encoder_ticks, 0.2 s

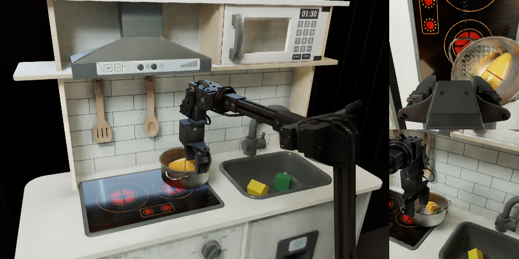R joints 12 13 -13 -2 88 -75, 351 65 139, 4 0 -100, 100 -7 4, 49. Camera -198 337 466, 83 -40 -39, -42 -91 3
2182,2193,1905,2024,3046,1200,49

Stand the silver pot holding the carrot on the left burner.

2182,2194,1921,2024,3028,1200,20
